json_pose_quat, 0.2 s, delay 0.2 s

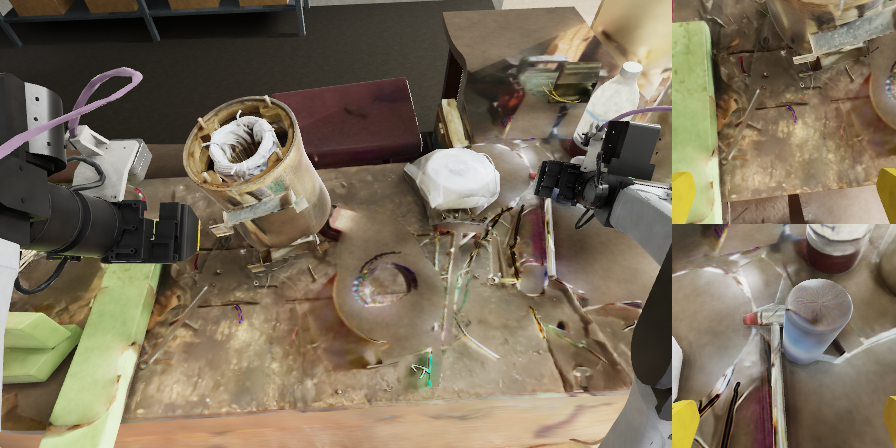R 524 -371 125, 73 -19 -66, -26 -97 -1, 94. L 273 267 317, 48 -3 -87, -1 -100 3, 94. Camera -3 4 706, 60 8 -80, 4 -100 -6
{"right": {"position": [0.524, -0.371, 0.125], "rotation": [0.051, 0.902, -0.119, 0.412], "gripper": 0.094}, "left": {"position": [0.273, 0.267, 0.317], "rotation": [0.014, 0.968, -0.001, 0.250], "gripper": 0.094}}

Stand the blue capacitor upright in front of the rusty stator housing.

{"right": {"position": [0.525, -0.377, 0.128], "rotation": [0.056, 0.900, -0.124, 0.413]}}
